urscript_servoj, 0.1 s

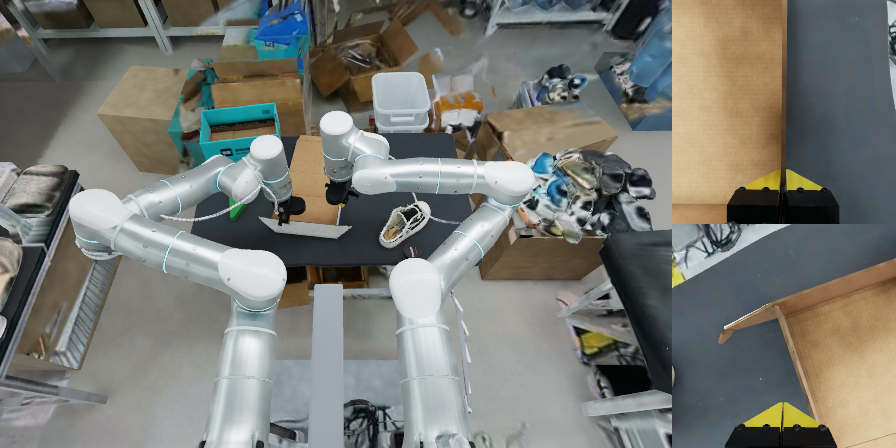R joints -13 49 10 129 -83 2 18, 682 -19 137, -1 -4 -100, 44 90 -4, 0. L joints 107 77 11 117 82 21 -31, 630 206 89, -1 0 -100, -99 13 1, 2. Camera -117 -18 1266, 53 2 -85, 0 -100 -2
servoj([-0.2306, 0.8484, 0.1747, 2.2435, -1.4417, 0.0426, 0.3204]) # right
rq_move(255) # right
servoj([1.8662, 1.3378, 0.1858, 2.0487, 1.4239, 0.3721, -0.5428]) # left
rq_move(248) # left

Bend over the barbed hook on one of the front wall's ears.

servoj([-0.2281, 0.8857, 0.1776, 2.2869, -1.4369, 0.0524, 0.4675]) # right
rq_move(255) # left
